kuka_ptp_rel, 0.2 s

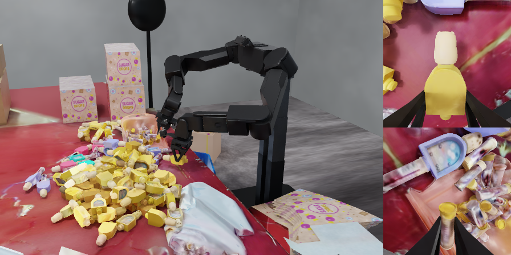R joints -76 16 105 -84 -58 -14 74, 500 -49 80, 35 -16 -92, 84 -39 39, 16. L joints 52 -40 -65 83 62 -2 -76, 491 221 64, 13 -10 -99, -64 -77 -1, 48. Camera 995 1745 787, -32 -88 -34, -94 35 0

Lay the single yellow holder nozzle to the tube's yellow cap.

R: GRIP(8.7)
L: PTP_REL {A1 -0.03, A2 0.06, A3 -0.12, A4 0.13, A5 0.10, A6 0.20, A7 -0.08}
L: GRIP(37.4)
